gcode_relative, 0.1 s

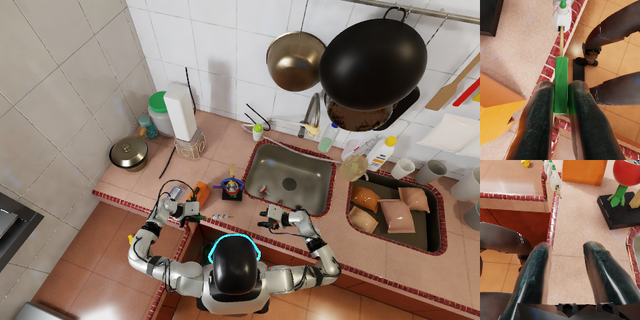R 248 -109 126, 22 81 -54, 97 -26 1, 27. L 268 158 97, 4 -60 -80, -100 -3 -3, 10. Camera -105 -2 1131, 54 -2 -84, -1 -100 2

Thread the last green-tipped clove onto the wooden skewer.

T1 G91 G1 X0.0 Y0.0 Z0.0 A0.0 B0.0 C0.0 S27.8
T2 G91 G1 X1.0 Y12.2 Z3.4 A-2.1 B-0.8 C3.4 S0.0
